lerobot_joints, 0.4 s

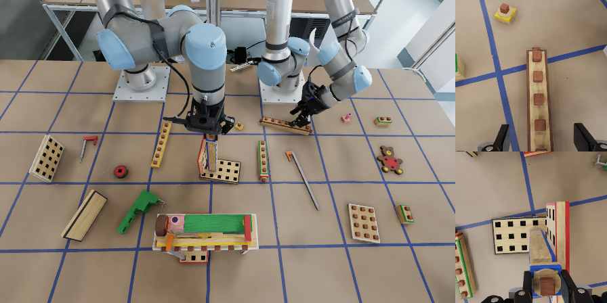R joints 115 -74 84 -101 -90 35, 495 3 258, 0 0 -100, -16 -99 0, 31. L joints -47 -77 -143 -76 75 -208, 276 351 73, -13 -48 -87, -97 26 0, 66. Camera 869 24 809, -50 5 -87, 2 100 4
{"right_j1.pos": 114.8, "right_j2.pos": -74.4, "right_j3.pos": 84.3, "right_j4.pos": -100.9, "right_j5.pos": -90.1, "right_j6.pos": 34.6, "right_grip.pos": 35, "left_j1.pos": -47.1, "left_j2.pos": -77.3, "left_j3.pos": -142.6, "left_j4.pos": -75.7, "left_j5.pos": 74.6, "left_j6.pos": -208.1, "left_grip.pos": 75}

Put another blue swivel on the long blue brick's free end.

{"right_j1.pos": 114.8, "right_j2.pos": -74.2, "right_j3.pos": 84.8, "right_j4.pos": -101.4, "right_j5.pos": -90.2, "right_j6.pos": 34.5, "right_grip.pos": 0, "left_j1.pos": -47.1, "left_j2.pos": -77.3, "left_j3.pos": -142.6, "left_j4.pos": -75.7, "left_j5.pos": 74.6, "left_j6.pos": -208.1, "left_grip.pos": 75}
